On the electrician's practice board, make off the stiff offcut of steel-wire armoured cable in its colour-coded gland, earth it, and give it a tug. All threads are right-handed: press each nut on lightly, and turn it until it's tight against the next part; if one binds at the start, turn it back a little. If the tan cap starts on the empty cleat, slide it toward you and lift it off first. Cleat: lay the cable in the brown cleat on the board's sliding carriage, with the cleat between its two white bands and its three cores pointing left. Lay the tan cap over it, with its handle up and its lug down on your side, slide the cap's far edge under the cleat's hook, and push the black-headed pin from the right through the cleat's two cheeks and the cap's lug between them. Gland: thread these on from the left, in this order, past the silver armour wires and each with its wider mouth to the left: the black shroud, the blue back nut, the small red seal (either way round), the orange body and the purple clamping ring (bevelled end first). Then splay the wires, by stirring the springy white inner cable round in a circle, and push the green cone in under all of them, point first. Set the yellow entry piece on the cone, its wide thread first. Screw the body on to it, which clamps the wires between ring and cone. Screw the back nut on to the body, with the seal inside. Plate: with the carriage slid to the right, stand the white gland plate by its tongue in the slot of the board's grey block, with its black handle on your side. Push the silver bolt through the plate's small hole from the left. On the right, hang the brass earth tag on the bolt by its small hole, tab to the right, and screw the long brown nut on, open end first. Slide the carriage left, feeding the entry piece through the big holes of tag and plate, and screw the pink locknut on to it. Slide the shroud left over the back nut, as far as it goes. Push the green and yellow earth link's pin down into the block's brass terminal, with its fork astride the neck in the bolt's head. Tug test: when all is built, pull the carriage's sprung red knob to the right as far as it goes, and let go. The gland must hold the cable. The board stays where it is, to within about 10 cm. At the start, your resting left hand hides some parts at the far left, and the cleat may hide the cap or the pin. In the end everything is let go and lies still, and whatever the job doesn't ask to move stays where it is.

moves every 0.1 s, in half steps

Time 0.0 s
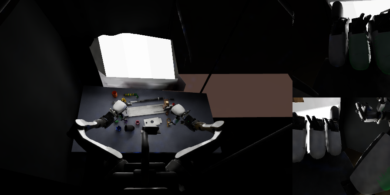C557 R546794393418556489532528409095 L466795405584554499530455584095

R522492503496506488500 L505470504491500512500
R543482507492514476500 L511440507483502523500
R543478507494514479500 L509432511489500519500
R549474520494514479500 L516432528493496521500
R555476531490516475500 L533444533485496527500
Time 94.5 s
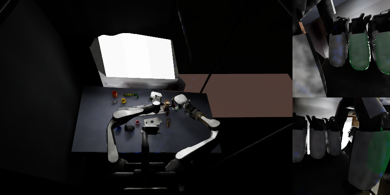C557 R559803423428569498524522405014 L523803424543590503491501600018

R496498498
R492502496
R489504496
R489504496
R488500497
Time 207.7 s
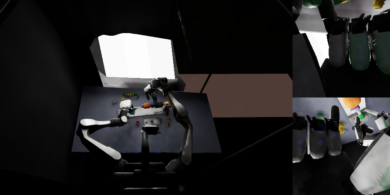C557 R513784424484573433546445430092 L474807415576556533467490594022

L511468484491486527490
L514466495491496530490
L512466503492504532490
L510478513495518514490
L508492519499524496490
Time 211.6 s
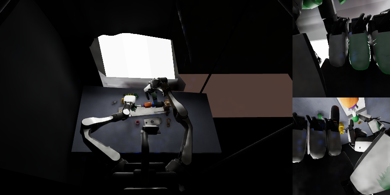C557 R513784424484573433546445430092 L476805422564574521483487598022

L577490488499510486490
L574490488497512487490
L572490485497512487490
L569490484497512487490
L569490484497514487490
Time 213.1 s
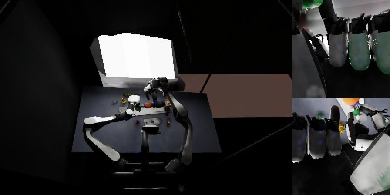C557 R513784424484573433546445430092 L487803420570569516488489599022

L494502499
L496502501
L496502501
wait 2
L498498501499494508490
L501498502498492517490
L510496503499494511490
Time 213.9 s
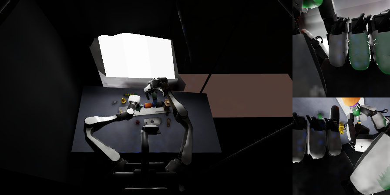C557 R513784424484573433546445430092 L486803420566573517487489599022

L514496505
L512500503
L510500503
L510500503
L510500503
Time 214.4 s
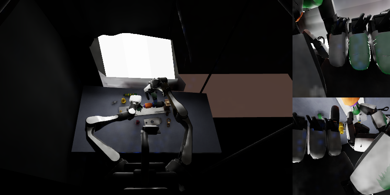C557 R513784424484573433546445430092 L488803420564575518486489598022

L510500503
L510500503
L507500502
L504500502
hold
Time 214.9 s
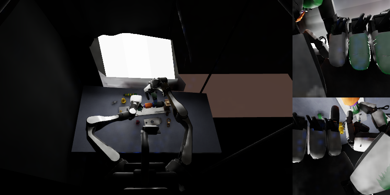C557 R513784424484573433546445430092 L489803421564574517486489598022

hold
hold
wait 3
L500500500500500500526
L500500500500500500526
L500500500500500500521
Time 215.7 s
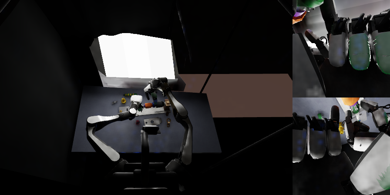C557 R513784424484573433546445430092 L490803420565574517486489598031

L498498501500498500512
L496498501500498500508
L498500501502500499506
L497500500501500502505
L497502500501500502505
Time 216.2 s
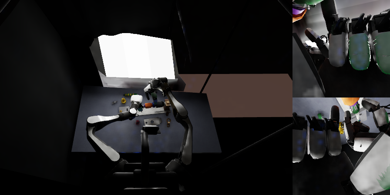C557 R513784424484573433546445430092 L491803421565574518486489598037

hold
L473484501499504516506
L446468502500508530506
L433456512502508532508
L426456519505508532508
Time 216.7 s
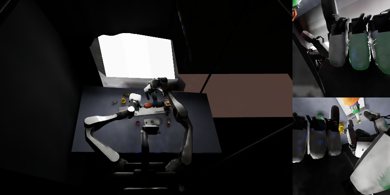C557 R513784424484573433546445430092 L481799421549586513496487599041

L450472514502504519507
L451478515502504519508
L439480517501506527507
L457482516501504517506
L449484522502502519507
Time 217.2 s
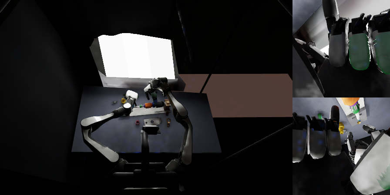C557 R513784424484573433546445430092 L469794424531594512504486599045

L437488526502508529507
L455492520500504520506
L450496524500504520508
L441498531502508529507
L456500524502504519506
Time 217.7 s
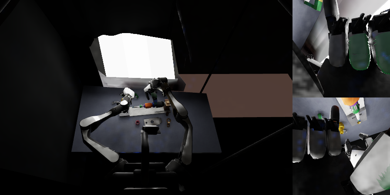C557 R513784424484573433546445430092 L458793429512599511515487598049

L455506527500504520507
L446514535500508530507
L460512526500504523506
L465524530500504523505
L465536540500510530500
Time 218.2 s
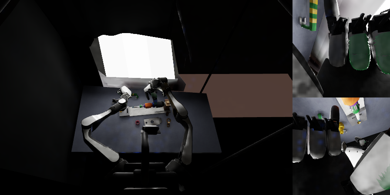C557 R513784424484573433546445430092 L447794435493599512520490597052

L478532530499508521500
L496540524499506521500
L508544524500506523500
L517550522498508524500
L517536509498506514500
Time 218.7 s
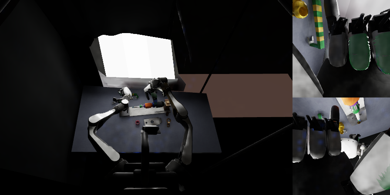C557 R513784424484573433546445430092 L444804442473595513528495596052

L521526504499506511500
L518522504501504512500
L516520505501504512500
L518520501500504510500
L518518501499504508500
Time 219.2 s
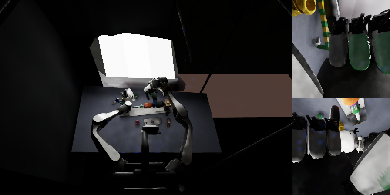C557 R513784424484573433546445430092 L447808443466593514531497595052

L514516502499502508500
L512516503499502508500
L512514503501502507500
L511510501
L507506499
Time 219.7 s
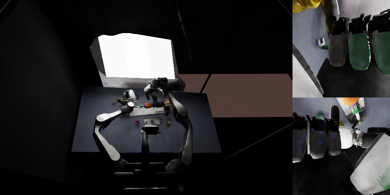C557 R513784424484573433546445430092 L450811444461591514533499594052

L503504500
hold
hold
hold
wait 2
L499512498500502503500
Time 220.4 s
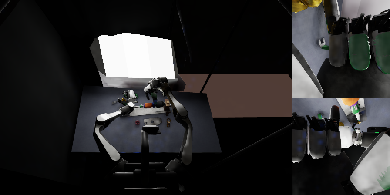C557 R513784424484573433546445430092 L450811444460591515533499594052

L499522498500504503500
L499526498
L502518499
L502514499
L503514500
